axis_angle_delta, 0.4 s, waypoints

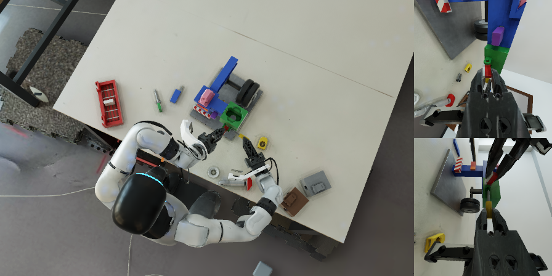R 346 -169 138, 64 76 2, -1 -2 100, 12. L 338 -87 146, 83 -38 -42, 43 -7 90, 16. Camera 27 -169 1398, 21 9 -97, 41 -91 0

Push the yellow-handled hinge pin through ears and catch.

right position: 0.0 0.8 0.0; rotation: 0.03 -0.30 0.95 0.1; gripper: 0.0
left position: 0.0 0.0 0.0; rotation: 0.04 -0.69 -0.73 0.1; gripper: 0.0
